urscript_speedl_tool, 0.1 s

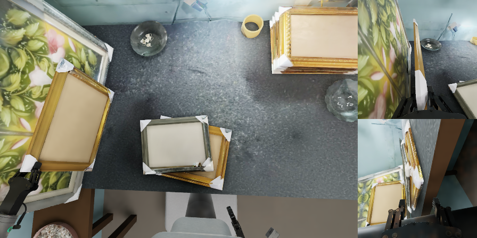R 117 849 -262, -37 16 92, 6 99 -15, 49. L -505 558 -58, 21 32 92, 97 -16 -16, 19. Camera 880, -11 99 13, 99 11 0

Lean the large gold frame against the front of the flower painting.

speedl(in_tool([0.000, 0.000, 0.000, 0.00, 0.00, 0.00]), a=5) # right
rq_move(80) # right
speedl(in_tool([-0.104, -0.050, -0.033, -0.03, 0.17, -0.01]), a=5) # left
rq_move(255) # left
